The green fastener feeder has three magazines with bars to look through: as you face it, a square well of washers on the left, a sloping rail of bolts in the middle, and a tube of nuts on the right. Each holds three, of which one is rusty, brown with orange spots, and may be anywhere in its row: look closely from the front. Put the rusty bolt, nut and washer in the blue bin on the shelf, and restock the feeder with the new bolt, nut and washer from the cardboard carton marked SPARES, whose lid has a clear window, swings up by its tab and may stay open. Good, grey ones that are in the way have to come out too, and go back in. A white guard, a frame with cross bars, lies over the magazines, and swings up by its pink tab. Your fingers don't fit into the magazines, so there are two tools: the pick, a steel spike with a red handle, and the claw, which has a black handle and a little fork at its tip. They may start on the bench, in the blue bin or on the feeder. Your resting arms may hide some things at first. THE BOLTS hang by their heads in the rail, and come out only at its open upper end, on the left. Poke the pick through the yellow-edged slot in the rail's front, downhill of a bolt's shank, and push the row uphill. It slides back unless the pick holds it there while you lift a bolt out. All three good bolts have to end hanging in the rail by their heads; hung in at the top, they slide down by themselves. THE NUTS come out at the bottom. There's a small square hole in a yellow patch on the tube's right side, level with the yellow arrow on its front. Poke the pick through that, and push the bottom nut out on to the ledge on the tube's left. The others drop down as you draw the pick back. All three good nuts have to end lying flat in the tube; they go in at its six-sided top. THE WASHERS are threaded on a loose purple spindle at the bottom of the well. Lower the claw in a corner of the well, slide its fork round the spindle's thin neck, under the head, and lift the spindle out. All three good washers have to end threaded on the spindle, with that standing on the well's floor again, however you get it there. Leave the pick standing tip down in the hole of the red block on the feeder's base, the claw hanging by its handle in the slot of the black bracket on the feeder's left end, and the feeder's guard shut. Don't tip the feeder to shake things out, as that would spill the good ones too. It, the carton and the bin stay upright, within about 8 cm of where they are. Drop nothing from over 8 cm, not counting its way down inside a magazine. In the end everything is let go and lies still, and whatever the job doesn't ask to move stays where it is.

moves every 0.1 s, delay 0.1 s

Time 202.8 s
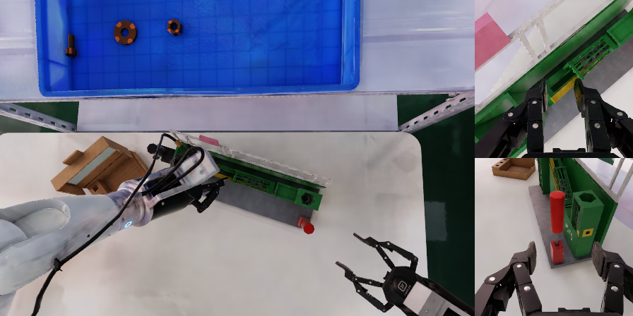C582 R538677221421539548552500586059e609587160 L474678261544585530553503416030e402578190

L477494502507492491526
L474501504509490489526
L472507503510488490518
L472508503510486490505
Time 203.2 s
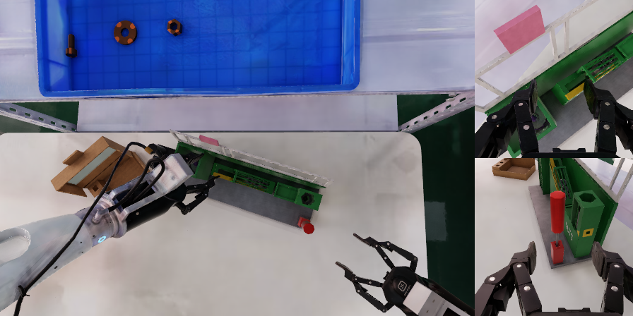C582 R538677221421539548552500586059e609587160 L468674264551573545562505422053e391582177

L479507503512487491500
L480508503512486493500
L488508500512486493500
L493507499513487493500
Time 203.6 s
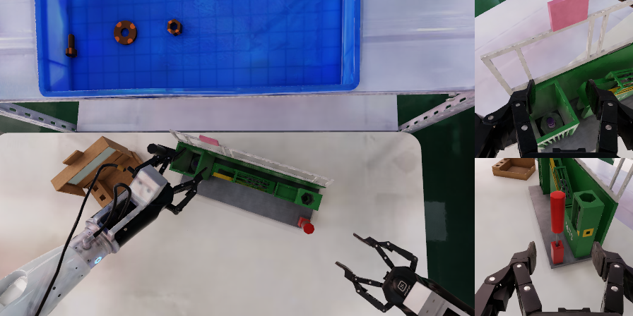C582 R538677221421539548552500586059e609587160 L461674269549557566576509436055e386589160

L500503497513488493500
L506499497513489492500
L510490498514490491500
L512484499516492492500
